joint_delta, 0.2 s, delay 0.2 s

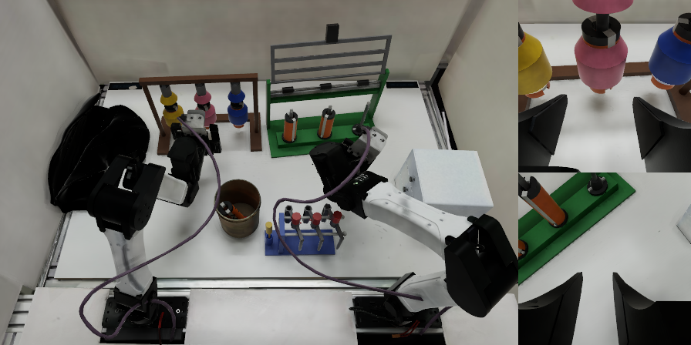R joints 37 79 49 -16 54 51, 340 -202 159, 82 -40 -41, -51 -84 -19, 32. L joints -17 112 43 64 -13 -2, 487 193 108, 99 -7 -7, -7 -100 1, 73. Camera -178 14 954, 52 1 -85, 0 -100 -2

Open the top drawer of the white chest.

R441566610173560789496 L500502501495500499501
